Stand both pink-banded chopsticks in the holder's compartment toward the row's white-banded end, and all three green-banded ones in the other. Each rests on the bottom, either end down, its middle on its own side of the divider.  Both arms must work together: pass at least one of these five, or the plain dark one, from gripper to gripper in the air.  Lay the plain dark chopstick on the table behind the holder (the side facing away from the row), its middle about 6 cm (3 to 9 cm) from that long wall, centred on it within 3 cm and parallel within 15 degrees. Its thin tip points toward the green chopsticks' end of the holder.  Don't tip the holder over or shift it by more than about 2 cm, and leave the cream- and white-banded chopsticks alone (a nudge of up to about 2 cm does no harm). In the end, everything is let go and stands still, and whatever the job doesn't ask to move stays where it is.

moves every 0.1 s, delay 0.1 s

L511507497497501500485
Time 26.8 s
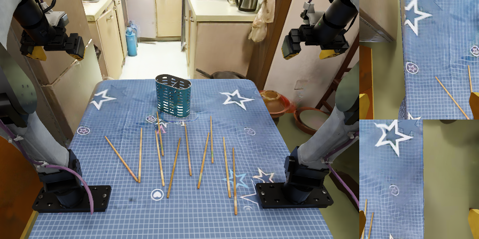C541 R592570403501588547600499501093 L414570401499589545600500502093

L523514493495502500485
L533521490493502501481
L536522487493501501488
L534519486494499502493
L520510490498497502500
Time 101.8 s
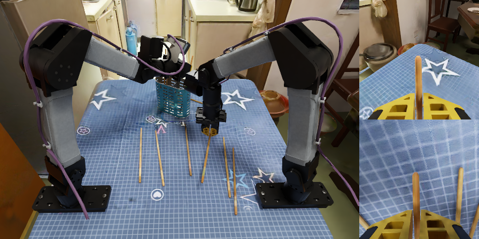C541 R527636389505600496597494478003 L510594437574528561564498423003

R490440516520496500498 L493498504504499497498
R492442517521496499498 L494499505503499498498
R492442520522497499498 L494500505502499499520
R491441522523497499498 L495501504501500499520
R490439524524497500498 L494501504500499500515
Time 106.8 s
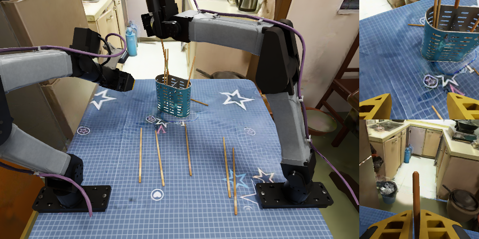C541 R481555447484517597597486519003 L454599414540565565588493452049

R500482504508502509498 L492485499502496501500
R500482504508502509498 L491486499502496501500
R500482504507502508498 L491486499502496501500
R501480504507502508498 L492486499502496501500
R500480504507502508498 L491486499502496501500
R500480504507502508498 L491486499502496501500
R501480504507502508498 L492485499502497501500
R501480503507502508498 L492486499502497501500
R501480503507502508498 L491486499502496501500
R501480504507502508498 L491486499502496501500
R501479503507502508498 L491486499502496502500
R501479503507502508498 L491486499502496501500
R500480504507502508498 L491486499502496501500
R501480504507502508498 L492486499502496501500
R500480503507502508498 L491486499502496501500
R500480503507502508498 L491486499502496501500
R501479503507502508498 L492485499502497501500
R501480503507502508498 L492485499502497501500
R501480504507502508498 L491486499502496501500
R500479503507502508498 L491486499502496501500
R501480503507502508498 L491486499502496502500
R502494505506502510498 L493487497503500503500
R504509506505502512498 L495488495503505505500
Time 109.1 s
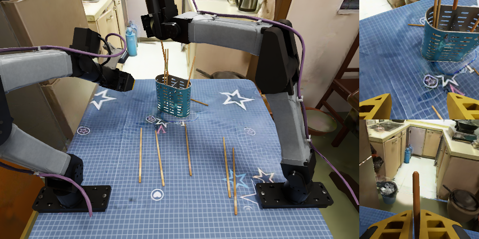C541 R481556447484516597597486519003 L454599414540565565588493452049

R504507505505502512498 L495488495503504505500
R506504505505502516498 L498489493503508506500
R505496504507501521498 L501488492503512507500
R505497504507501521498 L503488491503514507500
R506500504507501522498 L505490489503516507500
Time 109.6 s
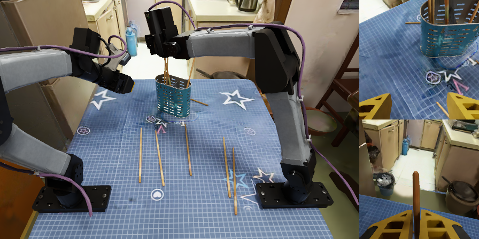C541 R483574448486523596597485517003 L454599413541566563583502444049

R505495504508501524498 L507494487502518508500
R504493504508500524498 L507497487501517508500
R503495504508500523498 L510498485501519508500
R502496506508500524498 L513499482502520509500
R500490505509500522498 L512498483501517507500
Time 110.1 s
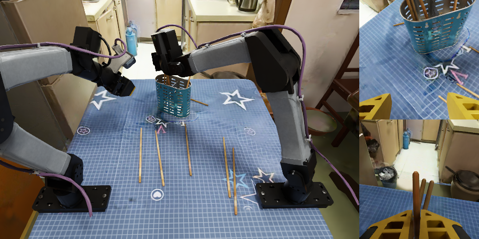C541 R487590449486526596598493516003 L456599410546568557570512429049

R499490506508501521498 L516499480501520508495
R498493506508501520498 L518500478501522509495
R497494506507500518498 L522502475501525511500
R497495506507500516498 L524504472501526511500
R496492506506500514520 L524505471501526512500
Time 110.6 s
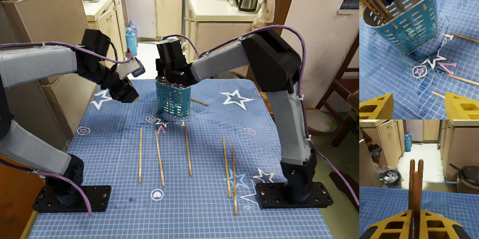C541 R489594449485523596599504515003 L464602405551573546547522414045

R495492505506500512520 L523506470501525512500
R494491504505500510515 L523507470502525512500
R495486504506500510500 L521508471502524513500
R499480491505499510500 L520510472503523514500
R503477478504498509500 L519511472503522515500
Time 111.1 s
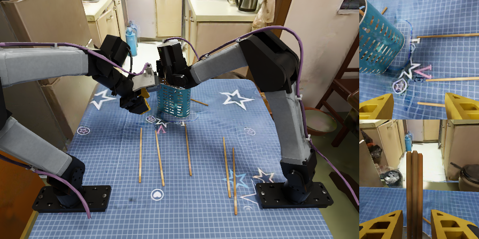C541 R489597450484524596599505515022 L476607394555578530511529405045

R513474468501497508511 L515509476503520514495
R518458463500496509511 L511507480502517513495
R519446462500495510506 L509505483502515512500
R512449474502496511500 L503502488501509509500
R516465477500496508507 L503502487501509509500
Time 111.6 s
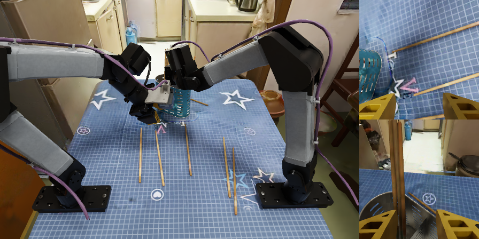C541 R497598439483532593598502517032 L485612386551584519482532407041

R521480478497495505507 L504503486501510510500
R531486474494494503500 L508506482501513511500
R522477482498496506500 L503503486501509509500
R525472487499496507507 L502504487501509510500
R527477488498496506507 L503504487502510510500
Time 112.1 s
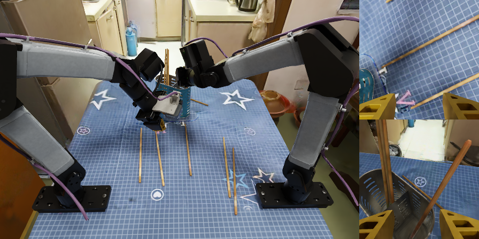C541 R507597430479542588597501523040 L490615381548587513465532412041

R536484485495495503500 L507506484501513512500
R525480490498496504500 L502504488501509510500
R524480490499494504505 L501503489501509510500
R526484490498493502505 L501503488502511510500
R534488487496492500500 L505505485502513511500
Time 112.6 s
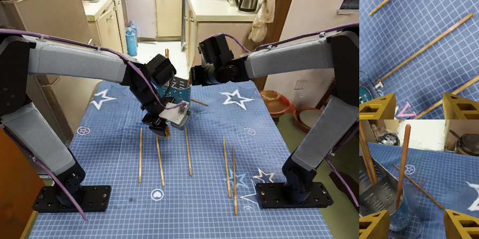C541 R520598425478552582597502525048 L496619377543590509450531419041

R524482493499494502500 L500504488501510510500
R522482491499492501500 L499505489501510511500
R524485489497490500500 L500505488501512512500
R529486487496490499500 L503506486501513512500
R520483492499493501500 L504509483502517514500
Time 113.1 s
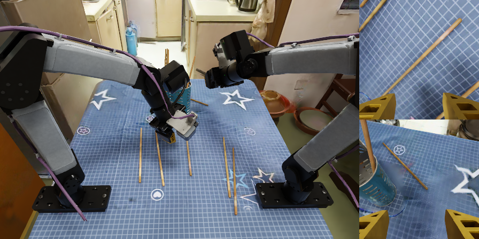C541 R535600422476563574595501530049 L501622372537593505435529430041

R503483494502493502500 L504511483503519516500
R492483497505494503500 L504512483503522517500
R491480501507495504500 L502513484504523518500
R492478503508497505500 L498513486504523518500
R492477504508497505500 L495511488504522518500
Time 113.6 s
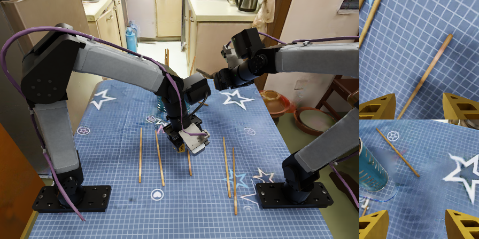C541 R540601419476569569594500533049 L509628366526597500416523452041

R493477504509498505500 L491507491503517515500
R493476505509498505500 L488506493502515515500
R493476505509498505500 L486505495502514515500
R493476505509498505500 L487505495502514515500
R493476505509498505500 L485503495502511514500
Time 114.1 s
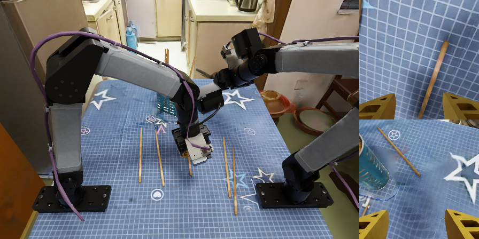C541 R540602419475569568594501534049 L512633363517599500405516472041

R493476505509498505500 L483503495502512514500
R494476506509498505500 L483503496502513515500
R494477506509499505500 L484505497502514516500
R494479506508499504500 L483503497501512515500
R494482507507499504500 L481500497501508513500
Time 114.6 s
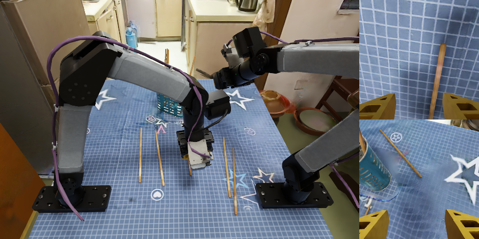C541 R540600418474568569594501534049 L514636362510600500401510488041

R494483507507499504500 L480496498500504511500
R494483507507500504500 L481495498500502510500
R495483507507500504500 L482495498500501510500
R495483507507500504500 L482495498500501510500
R495483507507500504500 L482495498500500510500
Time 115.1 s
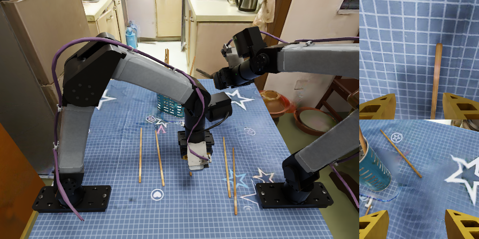C541 R540600418474568569594501535049 L513637362508600501401508493041

R495483507507500504500 L482496497499500509500
R495483507507500504500 L482496497499500509500
R495484506507500503500 L482496497499500509500
R496487505505500503500 L482496498500500509500
R497492503503500502500 L482496498500500510500
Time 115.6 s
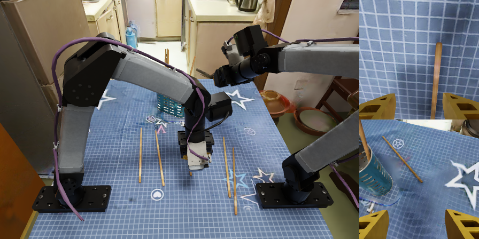C541 R539597419472564571594502535049 L513637362507600501401507493041

R499495503 L483496497499500509500
R499496502 L484496497499500508500
R499496502 L485497497499500508500
R499496502 L485497497499500508500
R499496502 L485497497499500508500
R499496502 L485497497499500508500
R499496502 L485497497499500508500
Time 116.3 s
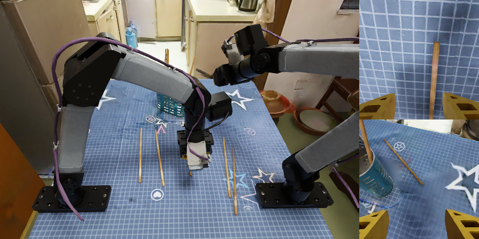C541 R539597420472564572594502535049 L513637362506600501400506493041

R499496502 L486498497499500507500
R499497502 L487499496499500507500
R499497502 L489500497499500505500
R499497501 L491500497499500504500
R499498501 L493500498499500504500
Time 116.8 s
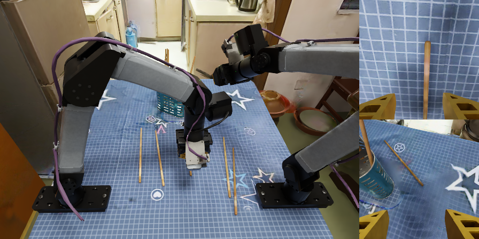C541 R538596420472563572594502535049 L511636362502600501400502493041

R500498501 L493500498499500503500
R500498501 L493500498499500503500
R500498501 L493501498499500503500
R500498501 L493501498499500503500
R499498501 L492503498499500503495
R500498501 L490506498499500504495
R500498501 L489508498499501504500
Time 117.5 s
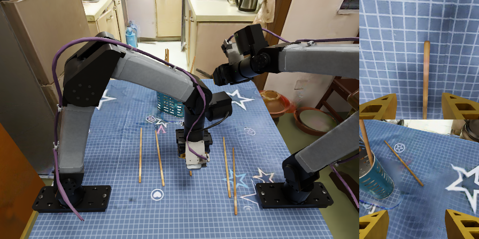C541 R538596420472563572594502535049 L511636362502600501400502493038

R500498501 L488511498499501505500
R499498501 L486514498499501505500
R500498501 L486514498499500505500
R499498501 L488514498499500504500
R500498501 L491514499
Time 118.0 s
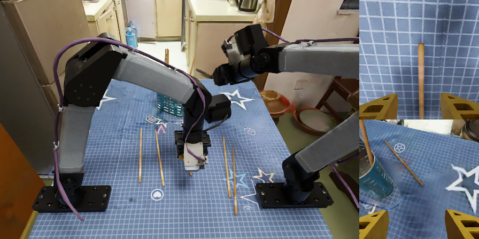C541 R538596420472563572594502535049 L509637362500600501400500494037

R500498501 L492515500
R500498501 L492517500
R499498501 L492517500
R499498501 L492517500
R500498501 L492516500
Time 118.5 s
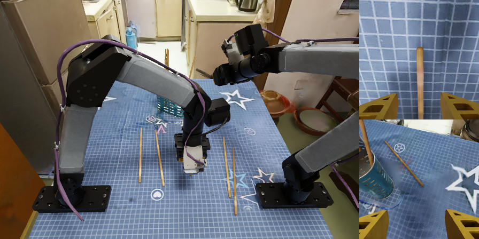C541 R538596420472563572594502535049 L509641362499600500400499495037

L493514500
L493514500
L492514500
L492516499
L492516499
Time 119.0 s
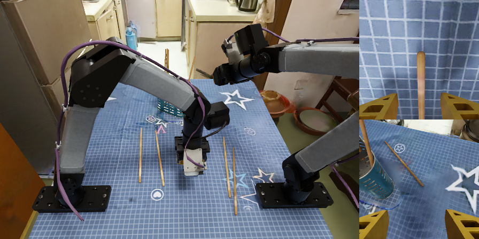C541 R538596420471563572594502535049 L509644362500600501400500495037

L492516500
L492516500
L492518499
L500500500500500500500
hold
L500500500
hold
L500500500500500500464
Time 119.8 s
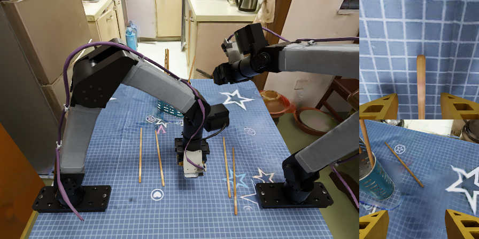C541 R538596420471562573594502535049 L509645362500600501400500495037

L500501500500500500464
L500501500500500500485
L500502500
L500502500
L500503500
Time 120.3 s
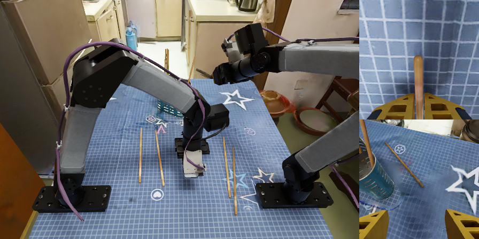C541 R538595420471562573594502535049 L509645362500600501400500495005

L500500500
L499497500
L502483496
L504470492
L505455490497493495497
L501446489495487491497
L498438493493481488497
L501433495490478485497
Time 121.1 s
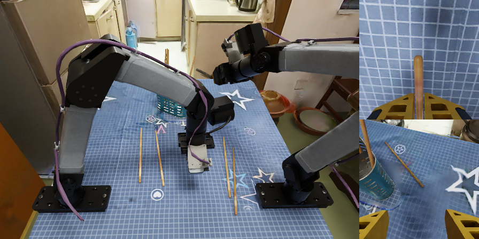C541 R538595420471562573594502535049 L512636361504600502400504492005

L503434498489476483497
L501437503487475483497
L499438506487475483497
L501437508486476482497
L501436512487476481497
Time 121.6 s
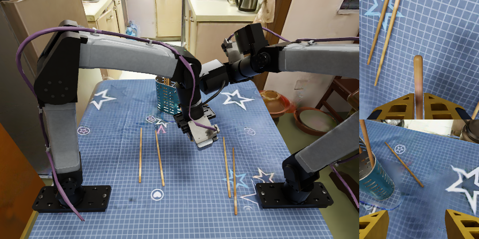C541 R538595420471562573594502535049 L515614364524597498409522466005

L501436514487477481497
L501436517487477480497
L501436519487478480497
L500437521487478479497
L500436523487478479497
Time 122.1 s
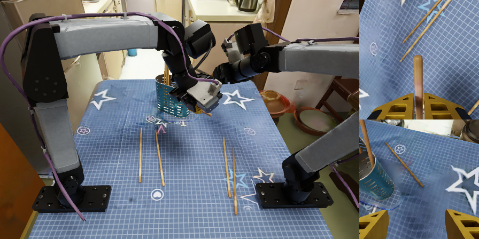C541 R538595420471562573594502535049 L516595374544590499428534440005

L499437525487479478497
L500436527488479477497
L500440528488479477497
L500442529488480478497
L502444532488480477497
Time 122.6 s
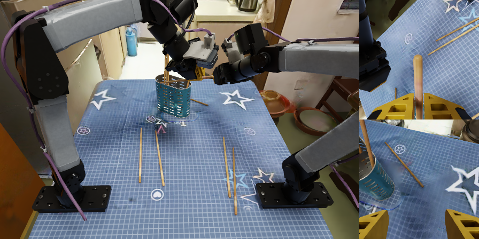C541 R538595420471562573594502535049 L516576387561579506456540420005

L503447536489480477497
L505455539488480478497
L507458543489480478497
L507458545490480476497
L505456545491480475497
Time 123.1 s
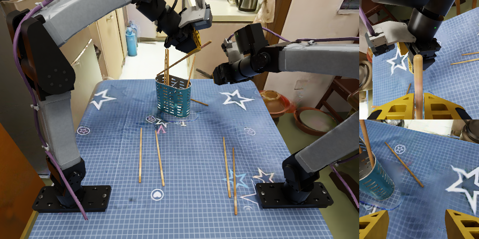C541 R538595420471562573594502535049 L515561402573567517488537408005

L504456545492480475497
L505456546493480475497
L505464533496487479497
L504467533496486479497
L502466536497485479497
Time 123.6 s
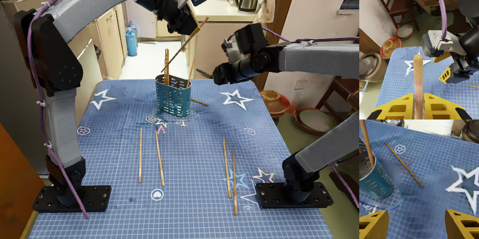C541 R538595420471562573594502535049 L514553417578554531518527406005

L501467543496482477497
L499470548496479476497
L498473549497477476497
L496475547497477477497
L496482537498482481497
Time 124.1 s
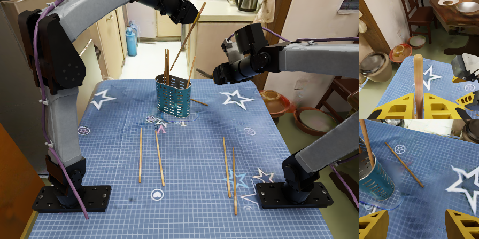C541 R538595420471562573594502535049 L515547430579542544542514410005

L495485534498482481497
L494489532498480481497
L494493527499483484497
L494491520503488487497
L494486514505493489497
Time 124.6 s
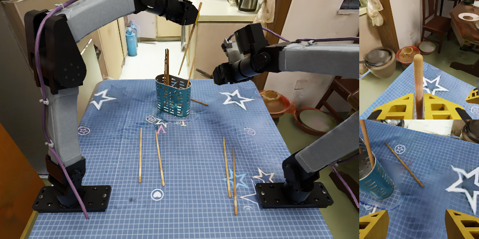C541 R538595420471562573594502535049 L514551439574537556560500420005

L495484511507495490497
L495481508507497491497
L494482507508497492497
L493482506507497492497
L493482506507497493497
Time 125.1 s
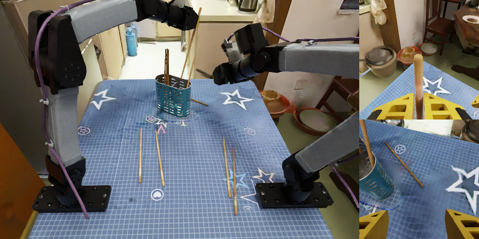C541 R538595420471562573594502535049 L515556441574536557562497422005

L492478505507497493497
L492474505508497492497
L492474505508497492497
L492475504507497493497
L491474504507497493497
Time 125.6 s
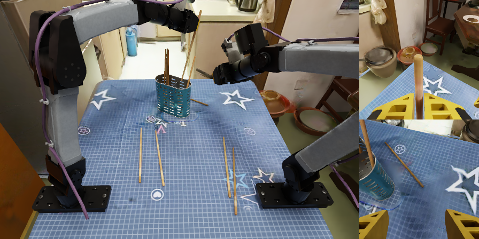C541 R538595420471562573594502535049 L515557442574535558562497422005

L491474504507497493497
L491473504507497493497
L491474504507498493497
L491473504507497493497
L491474503507497493497
L492473503507498493497
L492474503507498493497
L492474503507498493497
L492474503507498493497
L492473503507498493497
L492474503507498493497
L493475502507498493497
L494476501506498494497
L494476500506498494497
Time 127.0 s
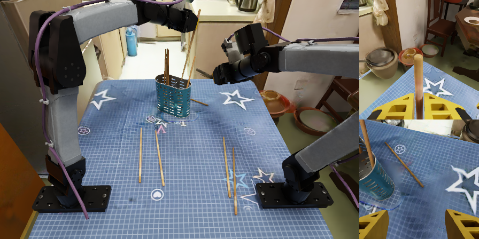C541 R538595420471562573594502535049 L514557443574534559563498422005

L494475500506498494497
L494475499506499494497
L494475500506499494497
L494475500506499494497
L494475499506499494497
L494475499506498494497
L491489498507498494497
L489504497508498493497
L487515496508498493497
L487514498510498491497
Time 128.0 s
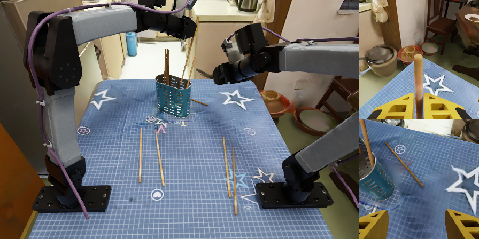C541 R538595420471562573594502535049 L513565441573536558563497423005

L489500500512498490497
L489495499514499489497
L490492499515499488497
L490491499515499488497
L490496499514499489497
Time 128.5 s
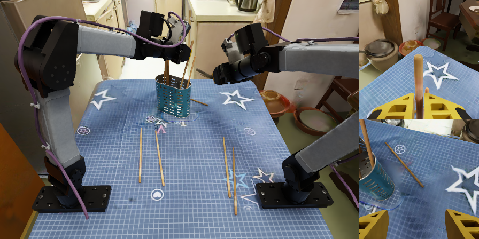C541 R538595420471562573594502535049 L509583440572535560565497424005

L490499499514499489497
L492492499513500490497
L493491500512500490497
L495491501512500490497
L496494500510501491497
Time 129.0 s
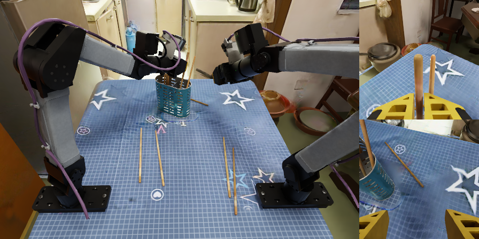C541 R538595420471562573594502535049 L506592439573528563566499425005

L497496500508501493497
L498492502507501493519
L499493502505501494519
L499494502504501495514
L499495501503501496500
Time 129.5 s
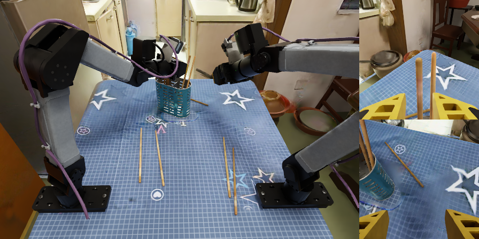C541 R538595420471562573594502535049 L505592438573521565566501425021

L492493495502501496505
L484491488502501497505
L474485480502501497512
L469470474504502495509
L474463476506503495505
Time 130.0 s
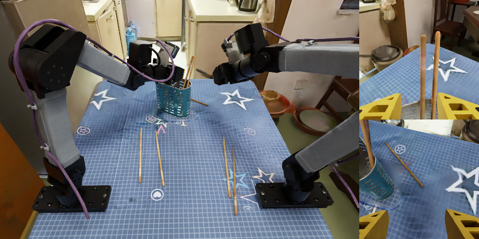C541 R538595420471562573594502535049 L500595435572524565567499426032

L478466477506503495506
L482478479503504497506
L483488479501503498500
L484489482501503498500
L487488483502503498500
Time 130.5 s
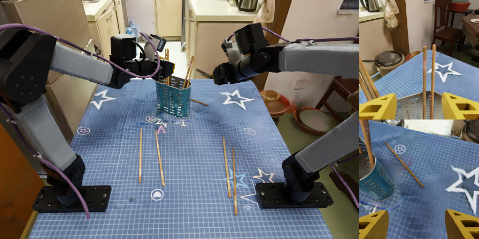C541 R538595420471562573594502535049 L492586429573519566567500426040

L489487485502503498500
L491488487502503498500
L492488488502503498500
L492490488502503498500
L492490487502503499500
